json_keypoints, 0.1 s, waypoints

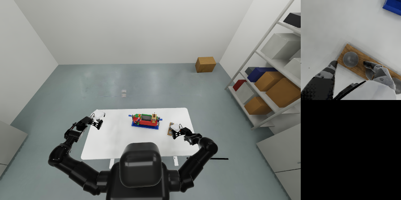R 426 -288 34, -7 34 -94, 98 21 1, 46, tips 0 117 195, 2 180 210, -15 121 160, -37 126 155, -59 132 151. L 510 375 184, 19 -8 -98, 89 -40 20, 29, tips 6 104 200, 7 167 213, 18 115 159, 40 119 155, 62 123 151. Camera -51 -45 1141, 63 -3 -77, -3 -100 2
{"right": {"points": [434.3, -328.0, 146.9, 394.1, -294.6, 34.0, 458.5, -280.6, 34.4], "thumb": [-0.4, 117.1, 195.2], "index": [1.6, 179.6, 210.3], "middle": [-15.5, 120.6, 159.5], "ring": [-37.0, 126.3, 154.5], "little": [-58.5, 132.4, 150.6]}, "left": {"points": [487.7, 384.4, 301.8, 531.8, 364.8, 189.2, 488.3, 384.5, 179.3], "thumb": [5.8, 104.3, 200.0], "index": [7.0, 167.4, 212.8], "middle": [18.3, 114.7, 159.2], "ring": [40.5, 119.3, 155.1], "little": [62.3, 123.2, 151.1]}}

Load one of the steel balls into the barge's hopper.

{"right": {"points": [433.2, -323.6, 134.7, 389.4, -290.9, 22.0, 459.5, -275.5, 22.1], "thumb": [-0.5, 117.4, 195.1], "index": [1.5, 179.3, 210.3]}, "left": {"points": [487.1, 384.5, 301.7, 533.9, 362.5, 190.0, 485.7, 384.7, 178.6], "thumb": [5.8, 105.0, 200.0], "index": [7.1, 166.4, 212.8]}}
